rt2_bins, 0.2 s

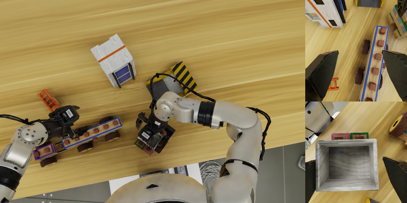R 180 -10 90, -36 37 -86, 74 67 -2, 79. L 261 171 162, 28 -57 -77, -91 -43 -1, 60. Camera 126 -11 894, 19 -4 -98, -18 -98 0

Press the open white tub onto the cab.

0 128 127 147 129 127 128 0 128 128 128 128 128 128 32
